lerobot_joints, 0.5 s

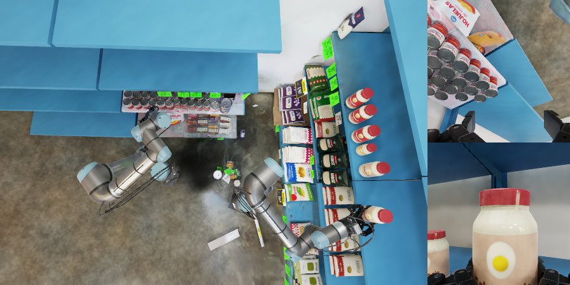R joints -31 -104 112 -188 -17 -180, 148 -817 547, 67 -74 0, -74 -67 0, 70. L joints 59 -129 108 -55 -53 -111, 277 478 330, 15 61 -78, -97 25 1, 87. Camera -18 -3 1656, 21 2 -98, 33 -94 5
{"right_j1.pos": -30.6, "right_j2.pos": -103.7, "right_j3.pos": 111.9, "right_j4.pos": -187.7, "right_j5.pos": -17.3, "right_j6.pos": -180.3, "right_grip.pos": 80, "left_j1.pos": 58.8, "left_j2.pos": -128.7, "left_j3.pos": 107.7, "left_j4.pos": -55.2, "left_j5.pos": -53.2, "left_j6.pos": -110.9, "left_grip.pos": 99}

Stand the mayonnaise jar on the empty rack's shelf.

{"right_j1.pos": -30.6, "right_j2.pos": -103.7, "right_j3.pos": 111.9, "right_j4.pos": -187.7, "right_j5.pos": -17.3, "right_j6.pos": -180.3, "right_grip.pos": 34, "left_j1.pos": 58.1, "left_j2.pos": -128.7, "left_j3.pos": 107.5, "left_j4.pos": -53.4, "left_j5.pos": -52.4, "left_j6.pos": -114.0, "left_grip.pos": 100}
